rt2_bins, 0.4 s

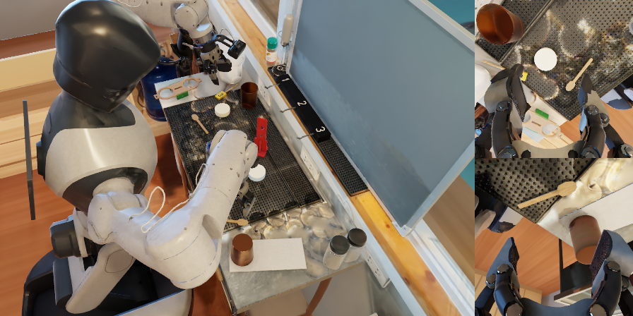R 303 -209 136, 0 0 -100, 67 -75 0, 90. L 426 261 213, 27 -26 -93, -70 -71 0, 60. Camera 106 -749 1082, 22 58 -78, 93 -36 0

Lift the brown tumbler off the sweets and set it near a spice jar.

0 124 92 125 128 130 126 64 128 128 128 128 128 128 126
